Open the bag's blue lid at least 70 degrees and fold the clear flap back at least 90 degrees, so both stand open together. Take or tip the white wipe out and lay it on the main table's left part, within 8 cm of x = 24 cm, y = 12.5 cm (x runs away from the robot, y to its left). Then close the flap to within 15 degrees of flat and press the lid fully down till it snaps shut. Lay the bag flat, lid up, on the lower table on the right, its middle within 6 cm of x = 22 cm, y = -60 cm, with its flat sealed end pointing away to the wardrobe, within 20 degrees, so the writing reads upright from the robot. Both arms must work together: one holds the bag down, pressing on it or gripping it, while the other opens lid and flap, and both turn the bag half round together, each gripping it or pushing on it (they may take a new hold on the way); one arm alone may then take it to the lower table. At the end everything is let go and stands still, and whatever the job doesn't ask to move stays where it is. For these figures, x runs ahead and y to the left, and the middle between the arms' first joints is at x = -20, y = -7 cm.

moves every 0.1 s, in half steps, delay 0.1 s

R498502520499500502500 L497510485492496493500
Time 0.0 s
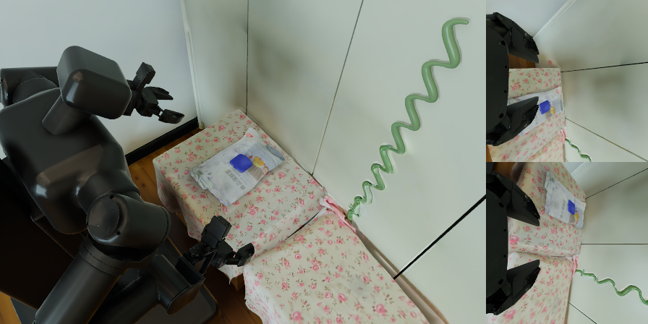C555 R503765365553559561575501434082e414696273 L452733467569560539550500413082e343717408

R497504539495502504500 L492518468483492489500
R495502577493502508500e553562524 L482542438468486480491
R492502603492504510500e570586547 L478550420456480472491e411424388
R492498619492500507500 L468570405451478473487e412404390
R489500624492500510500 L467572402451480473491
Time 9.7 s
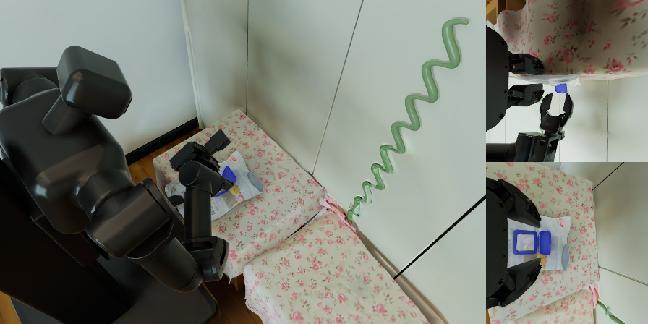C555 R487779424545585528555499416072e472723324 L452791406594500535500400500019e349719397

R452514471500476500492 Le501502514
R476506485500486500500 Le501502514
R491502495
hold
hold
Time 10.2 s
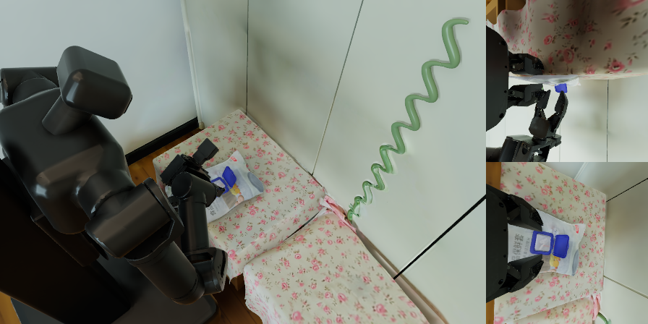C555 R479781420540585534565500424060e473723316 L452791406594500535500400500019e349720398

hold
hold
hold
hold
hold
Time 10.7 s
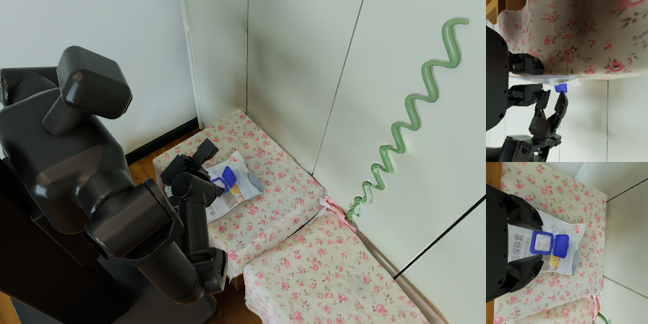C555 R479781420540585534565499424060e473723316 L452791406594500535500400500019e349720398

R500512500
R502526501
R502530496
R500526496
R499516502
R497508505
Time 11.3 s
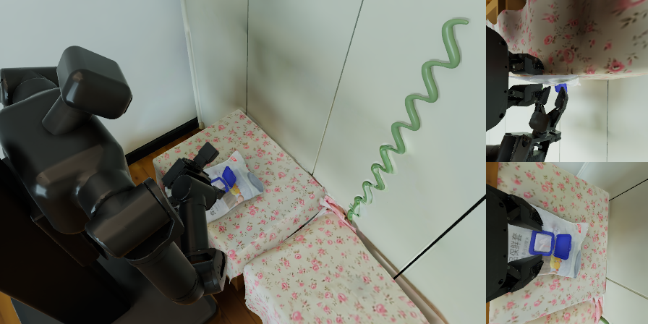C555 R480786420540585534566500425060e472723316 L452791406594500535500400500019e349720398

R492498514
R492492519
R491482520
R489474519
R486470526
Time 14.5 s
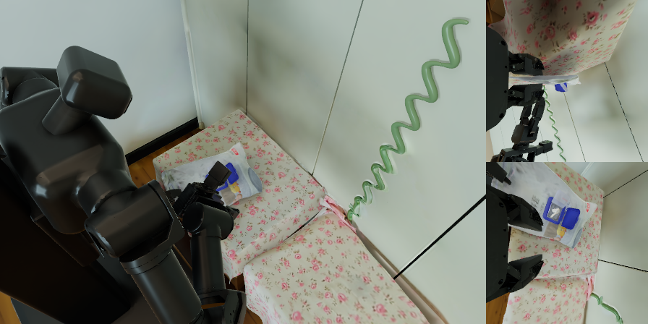C555 R493772392539582541572500431060e483710286 L450778409594508533519407467019e338714404

R536492442502496496500 L485444544559502530490
R515496472 L481448560565502531490
R507500488 L480450574569502533490e456460547
L477458592571500537490e454454548
L473462599573498537490
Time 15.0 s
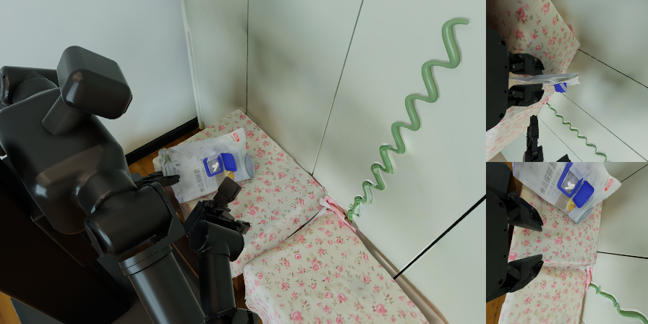C555 R499771382540581544574500433060e488697274 L447766422591517538541450424019e330707417

L472466601575498538490
L475468596575498538490
L480480587573498537490
L485490578573498537490
L490508560570496538490e501502498
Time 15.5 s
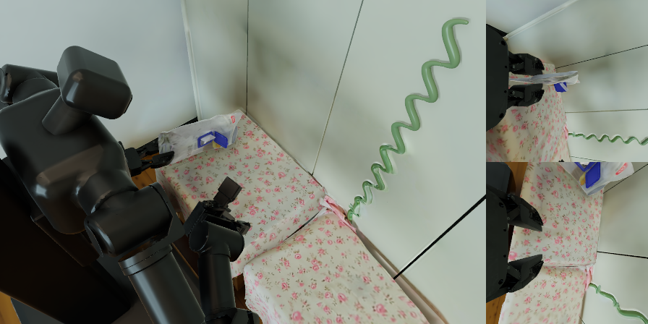C555 R499771382540581543574500433060e488697273 L440761445583519553548526416019e323697429

L495522547568496537490e511520481
L499534527563496534490
L506542515560498533490
L510532499552498530490
L511518497551498528490
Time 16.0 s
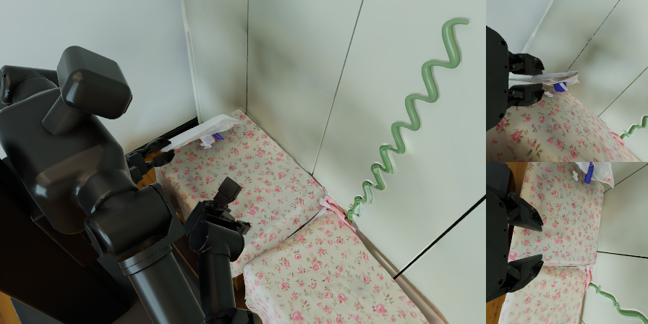C555 R499771382540581543574500433060e488697273 L438770453576512564529582450019e327703424

L512504495544500524490
L509502496539500521490
L506500497530502516490
L505502498525502513490
L506498501515500506490
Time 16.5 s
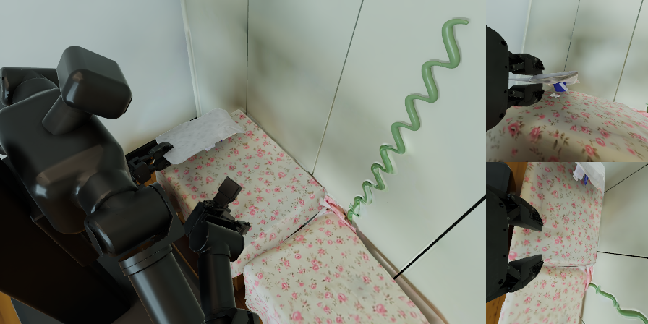C555 R499771382540581543574500433060e488697273 L439773452574505567510598483019e333710419

L506496501
L504494502
L504494502
L504494502
L502496501
hold
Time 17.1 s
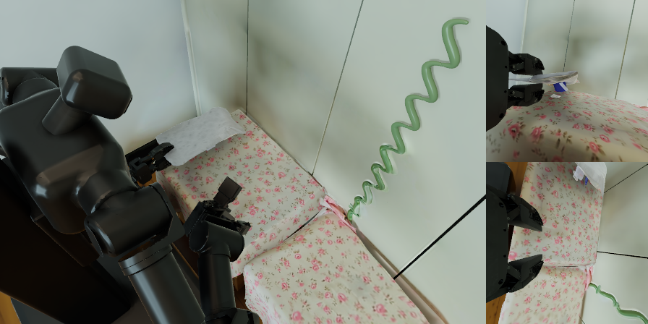C555 R499771382540581543574500433060e488697273 L440773452574503568508599487019e334711418

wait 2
L502490496489500494490
L502480492481500489490
L500474487471500482490
L500474479464500478490
L501474473459502475490
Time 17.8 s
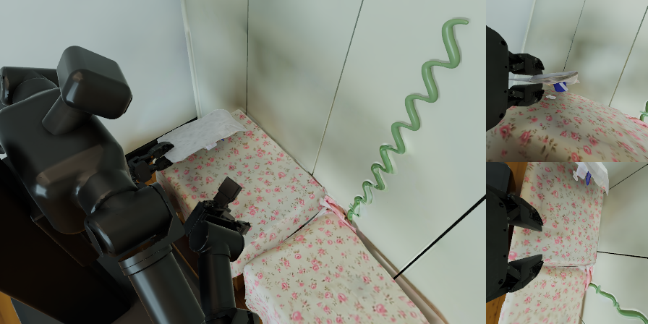C555 R499771382540581543574500433060e488697273 L441769450574507566518594471019e331708419

L504476468452502471490
L504468459447502469490
L505456453443504467490
L507458445438506464490
L508466439434506462490
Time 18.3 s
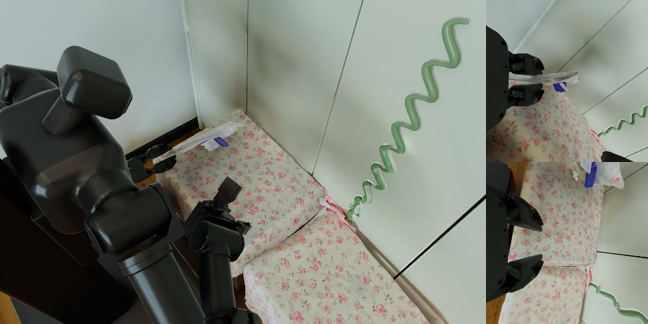C555 R499771382540581543574500433060e488697273 L442760439579515559540561431019e324701422

L510482435430506462490
L510494432427506463490
L509514434426506464490
L513526434424506463490
L512536440426504464490
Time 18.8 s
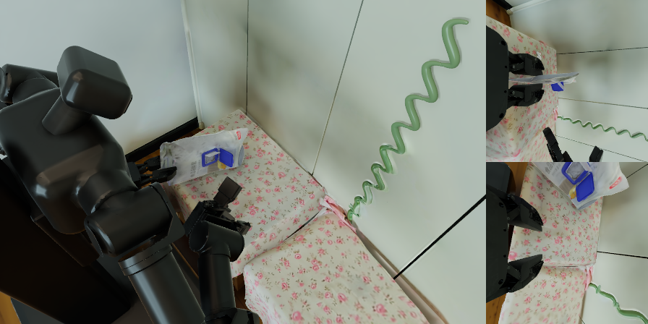C555 R499771382540581543574500433060e488697273 L446758422589519543545489411019e324701420

L511536442426502464490
L511542451428502465490
L511548456430502466490
L508556468435500469490e535530469
L506560472437500470490e529524468
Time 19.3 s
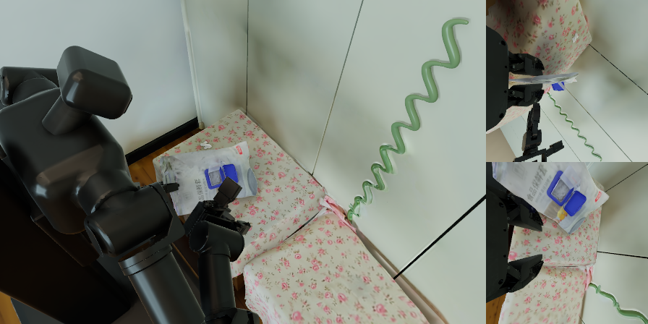C555 R499771382540581543574500433060e487698275 L449770409595511528525420445019e334711412

R491502516 L505560482442496473490
R484502530499502502500 L506556489447492476490
R469504556496504503500 L506554494453492477490
R462504575496506503500 L505554496460492478490
R455502587498506504500 L505544498470492484490
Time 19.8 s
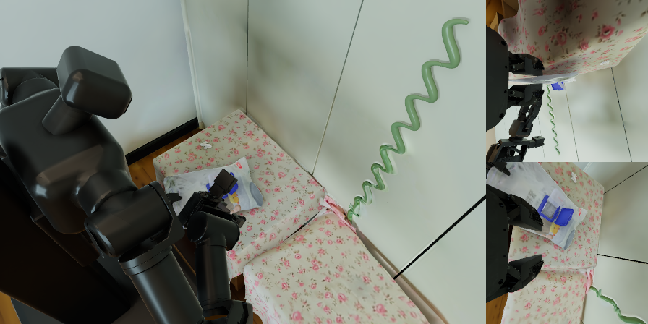C555 R495771390540582541572499431060e484706282 L449784405596503529507401486019e341716405

R456504585498506504500 L505532498477494488490
R454506584498506504500e446560598 L502524501488496493490
R456508581495506504500e439550599 L498522504
R466506561495506504500 L498512504
R481504544 L498506504
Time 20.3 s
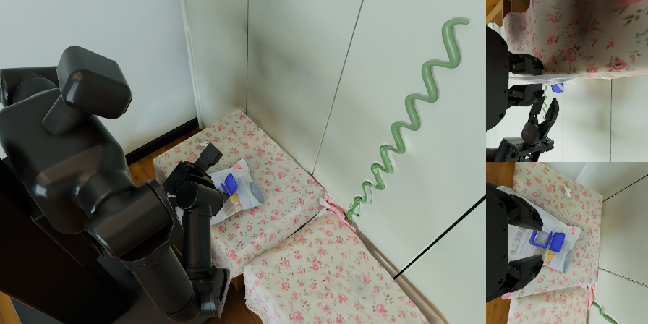C555 R483772410539584537568500426060e472721305 L450790404595500531500400499019e348720401

R491504520 L498502504
R497502505 L498502504
L496502503
L496502503
L496502503
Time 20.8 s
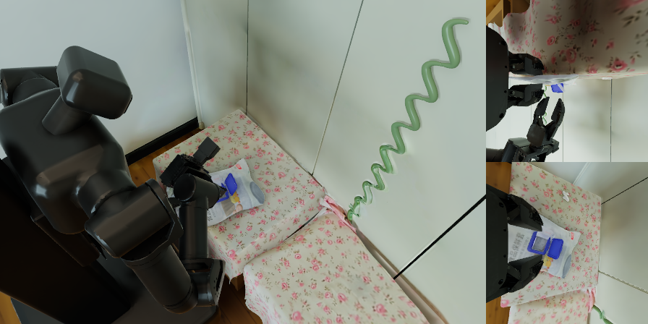C555 R481772414539585536567500426060e470723311 L450790404595500532500400500019e348720401

hold
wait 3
R497506514500510500500
R496512528500520500500
R491530534499520502500
R493544530499518502500
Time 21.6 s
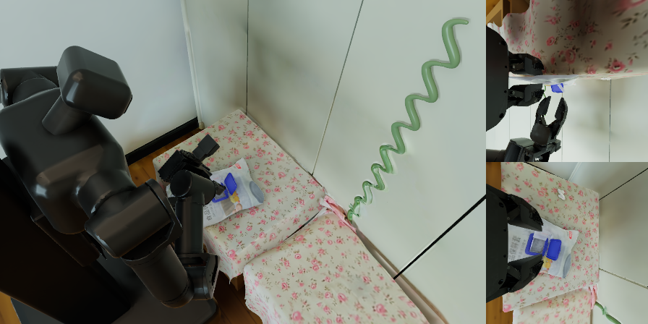C555 R481774418543584532560500420060e466724315 L450791404595500532500400500019e348720401

R493540517499510502500
R494532506
R507516483
R513502464
R517496461
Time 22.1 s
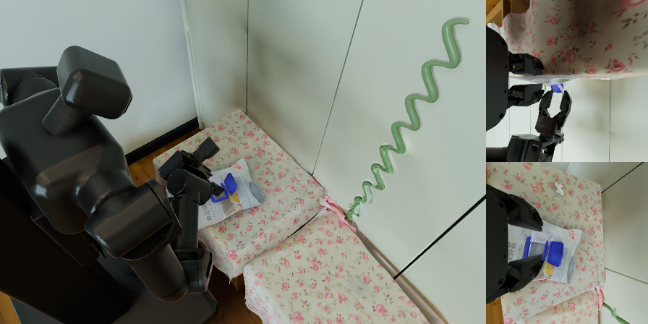C555 R482781418544585529555499417060e463725317 L450791404595500532500400500019e348720401

R513496468
R513498468
R513504464
R511514467
R510520474
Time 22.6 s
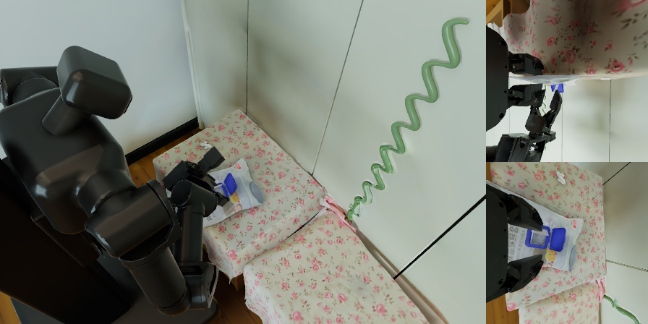C555 R485782410544585529555499417060e465724308 L450791404595500532500400500019e348720401

R507526479
R506530485e484500484
R501522489e482502490
R497512494
R493486505500510500490
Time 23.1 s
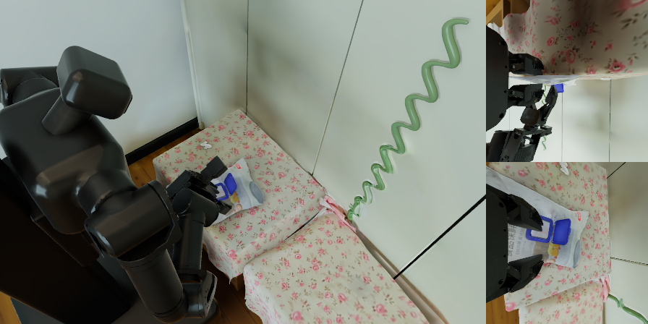C555 R487787406544585529555499417060e463724307 L450791404595500532500400500019e348720401

R484468512500520500490
R485440535504522502484
R492422548502522501489
R507430549503512499493
R512450541
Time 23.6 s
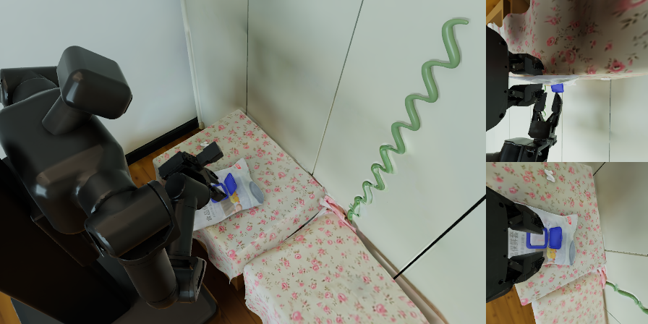C555 R484775413549585521541499409044e457726315 L450791404595500532500400500019e348720401

R512478516
R501494503
hold
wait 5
R527492513
R554486522
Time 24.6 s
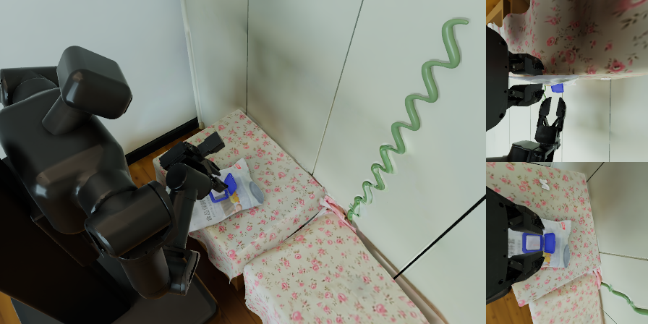C555 R486770417548585521541499409042e453726321 L450791404595500532500400500019e348720401

R557484522501504498500
R553504520
R556522523
R541538513e547494505
R519550503e537496491
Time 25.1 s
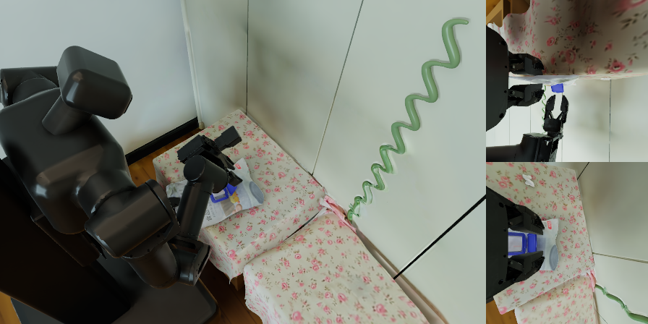C555 R499771423549585521540500408042e458726327 L450791404595500532500400500019e348720401

R492534493
R479506489
R461492483
R450488479e492502473
R438500475e488502468
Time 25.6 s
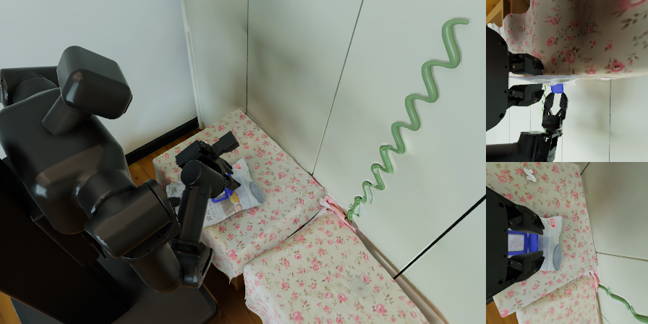C555 R495775420549585521539500408042e460726324 L450791404595500532500400500019e348720401

R438510475
R442520477
R450524479
R461530483
R466536486
